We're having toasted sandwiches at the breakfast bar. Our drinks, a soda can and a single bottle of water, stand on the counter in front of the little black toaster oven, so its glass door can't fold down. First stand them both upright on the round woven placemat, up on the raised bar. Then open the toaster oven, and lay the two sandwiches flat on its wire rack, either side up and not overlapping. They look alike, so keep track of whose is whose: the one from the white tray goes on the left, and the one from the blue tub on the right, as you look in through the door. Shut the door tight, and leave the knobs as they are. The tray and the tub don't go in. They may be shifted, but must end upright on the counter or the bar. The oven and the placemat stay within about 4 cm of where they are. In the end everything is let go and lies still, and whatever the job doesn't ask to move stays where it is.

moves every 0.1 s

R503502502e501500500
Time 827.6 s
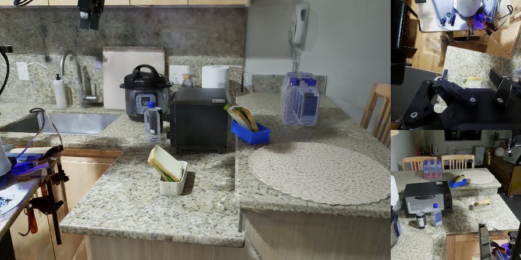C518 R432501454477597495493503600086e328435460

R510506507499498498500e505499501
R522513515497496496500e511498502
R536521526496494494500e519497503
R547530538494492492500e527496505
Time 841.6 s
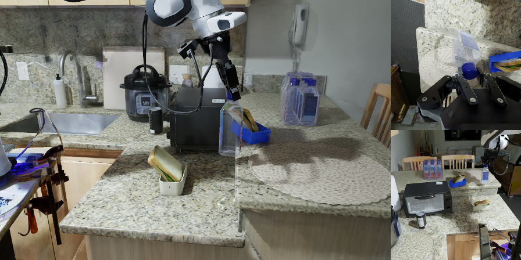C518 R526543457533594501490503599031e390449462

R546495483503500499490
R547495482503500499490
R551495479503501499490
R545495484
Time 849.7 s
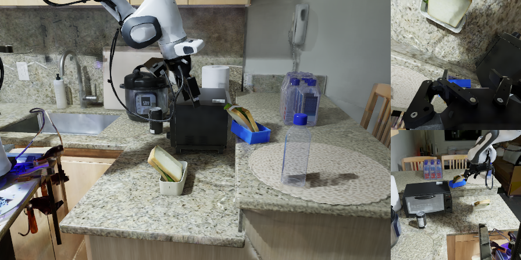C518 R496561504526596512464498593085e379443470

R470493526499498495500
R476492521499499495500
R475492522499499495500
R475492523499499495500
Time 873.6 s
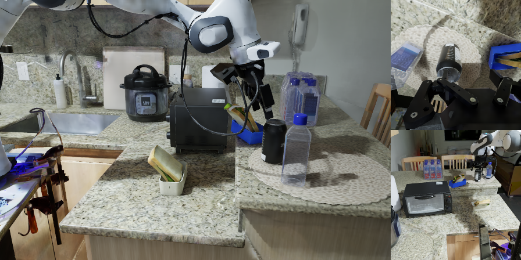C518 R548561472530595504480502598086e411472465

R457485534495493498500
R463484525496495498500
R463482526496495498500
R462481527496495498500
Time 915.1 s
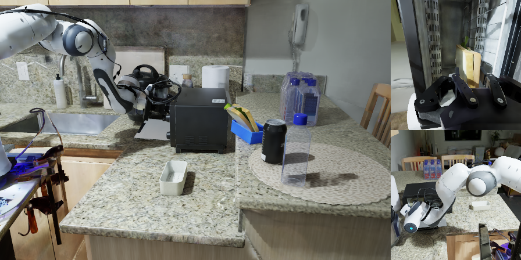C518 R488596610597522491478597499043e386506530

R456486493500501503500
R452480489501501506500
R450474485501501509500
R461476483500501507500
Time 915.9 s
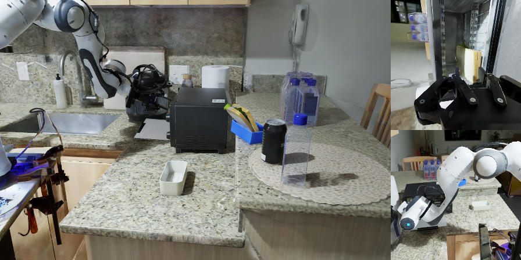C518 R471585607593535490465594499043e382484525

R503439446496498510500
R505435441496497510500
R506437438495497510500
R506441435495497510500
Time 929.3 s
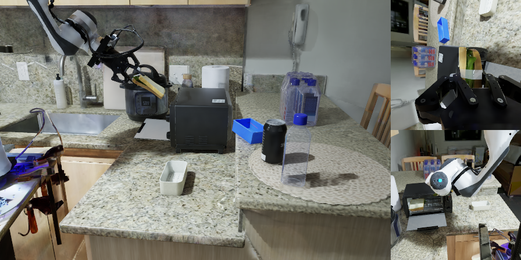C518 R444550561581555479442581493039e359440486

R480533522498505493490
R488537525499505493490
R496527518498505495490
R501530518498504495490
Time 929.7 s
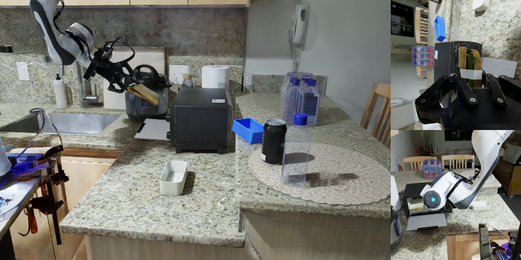C518 R439560568583551477447584495039e366445496

R504531518498504494490
R504535520499505493490
R503528515498504495490
R505530516498504495490
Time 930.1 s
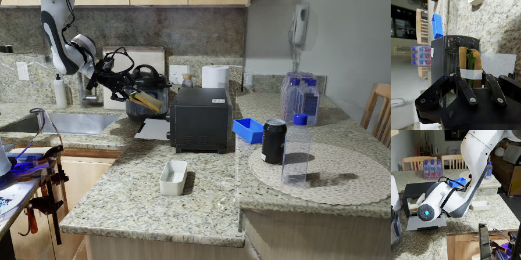C518 R440570573585547475451587497039e372453505

R508528516498504495490
R509527516498504494490
R507522513498504495490
R510516511498504495490
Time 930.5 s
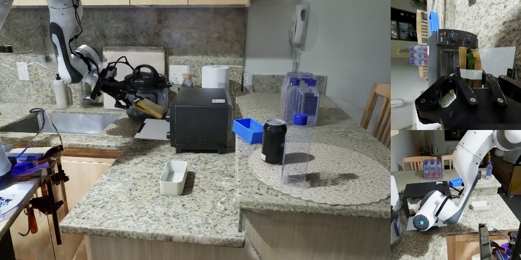C518 R442579577586544473454589499039e376461512

R513510509498503496490
R515505507498503496490
R514502505498503497490
R511501503497503497490
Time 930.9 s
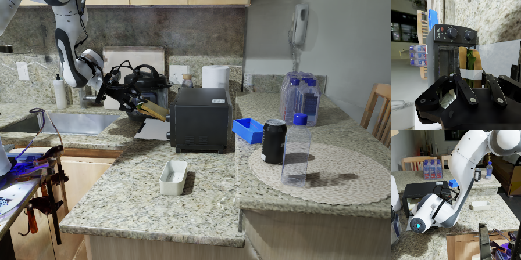C518 R446582580586542472456590501039e378466516

R509500502497502497490
R508500502497502497490
R507500502497502497490
R507500501497502497490
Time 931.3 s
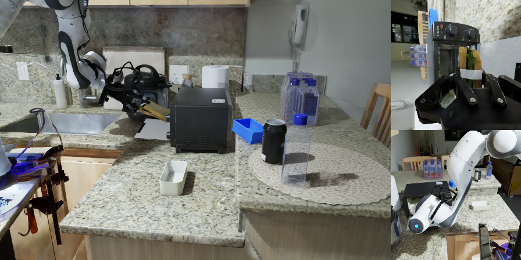C518 R448584581587541471457590501039e379469517

R505499500497502497490
R502498499497502498490
R501497498497502498490
R500495497497501498490
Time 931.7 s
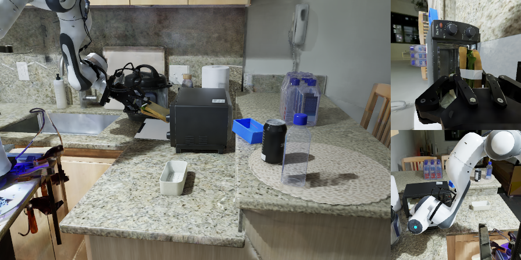C518 R449584582587540471458591501039e380470518

R500495497497501498490
R500495496497501499490
R500496497
R499497498
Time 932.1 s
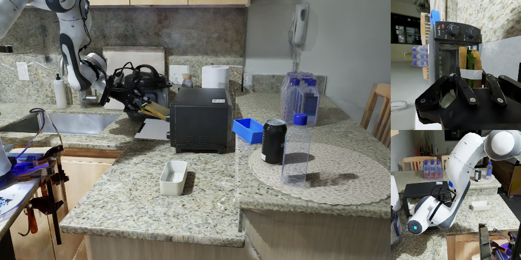C518 R449583582587539470460592501039e380470518

R499498499
hold
hold
hold
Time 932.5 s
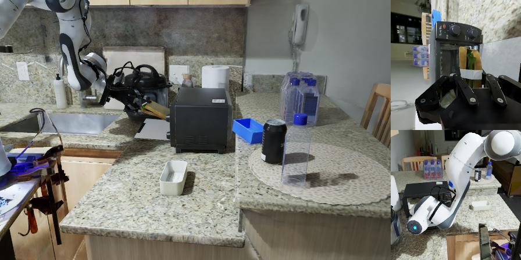C518 R449583582587538470460592499039e380470518

hold
R499501499
R499501498
R511505496501501498490
R524509495501501496490
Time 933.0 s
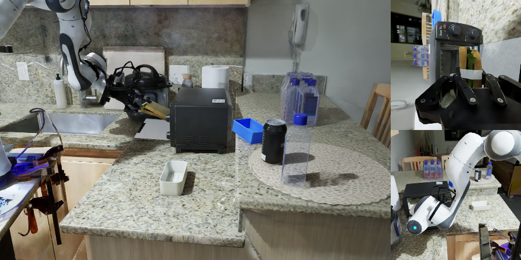C518 R450583581587538469460592499039e380471519

R538514493501501493490
R547517494501500491490
R540516497502499492490
R540517498503499493490
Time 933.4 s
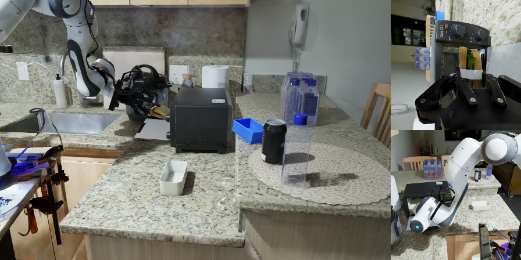C518 R461587578589532467465594498039e383475520

R542516500503498493490
R533511503503498494490
R536513502503498494490
R538515502504498494490
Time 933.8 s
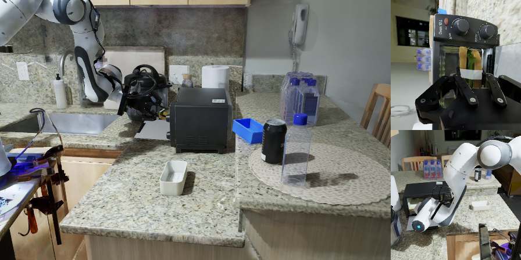C518 R470589576590527466470595497039e386481521

R532513502504498495490
R533514502504497496490
R532513502504497497490
R529511501503497498490
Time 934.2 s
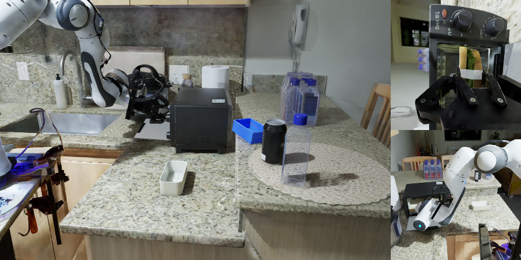C518 R478591576591524467473596497039e388485522

R527510502503498498490
R525509502503498499490
R523509502503497499490
R519508502502497499490
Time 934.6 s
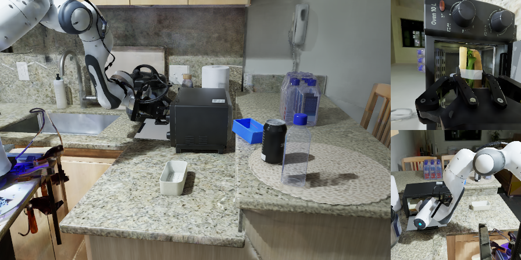C518 R484592575591524466474597499039e390488522

R517508502502497499490
R516507502502497500490
R517507502501497500490
R518507502501497500490
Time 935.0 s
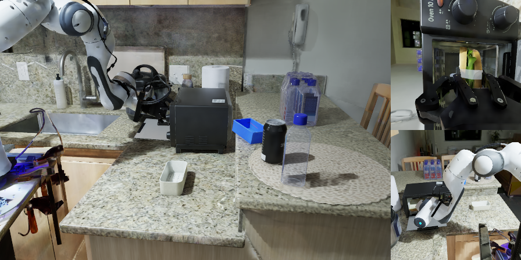C518 R486593575591524466475597500039e391489522

R517506502501496500490
R514506502501496500490
R511506502501496500490
R508505503501497500490
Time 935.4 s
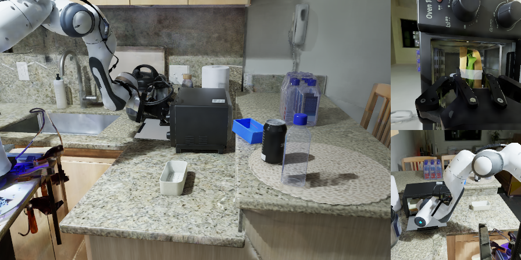C518 R488593575591524466475597500039e392490521

R507505503501497500490
R507505503500497500490
R506505503500497500490
R506504503500497500490
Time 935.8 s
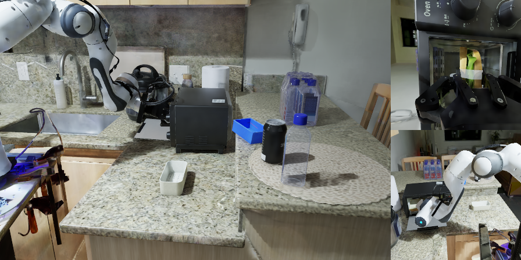C518 R489594575592523467475597499039e392491521

R504503502
R502501502
hold
hold
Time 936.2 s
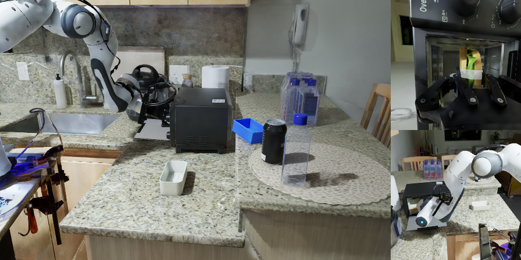C518 R490595576592524469475597499039e392491521

hold
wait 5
R499499500501500500514
R499499499501500500511
R490498500501500500511
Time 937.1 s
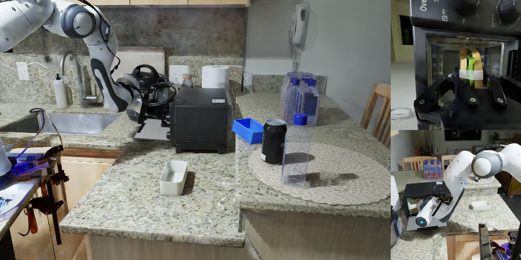C518 R490595576592524469475597499047e392491521

R482496500501500500505
R473495500
R467492497
R458488494500501502500
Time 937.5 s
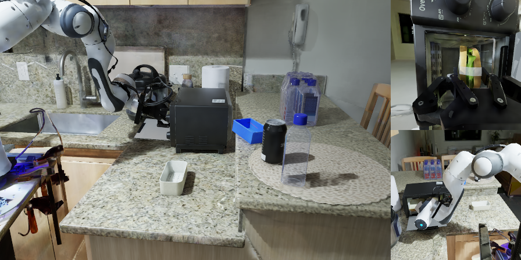C518 R485595579593524471475597499050e390490522

R452485492500502503500
R447483489500503506500
R444483487500503508500
R452484486499503507500
